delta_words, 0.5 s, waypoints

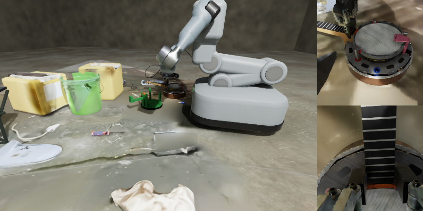R 88 506 1711, 0 100 0, 52 0 86, 31. L 122 360 1482, 20 42 88, 98 0 -22, 100. Camera 603, 0 40 92, 100 0 0

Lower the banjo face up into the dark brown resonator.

R right 1 down 3 near 2 tipaway 0 close 31 L right 0 tipaway 0 open 1
